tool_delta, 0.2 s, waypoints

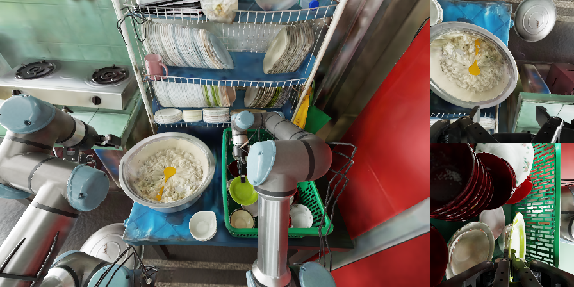R 162 837 511, 7 56 -82, 5 -83 -56, 3. L -359 523 444, -3 87 49, -100 0 -5, 87. Camera 964, 2 75 66, 100 -3 0

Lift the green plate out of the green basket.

R503576451500500500497 L500500500500500500501
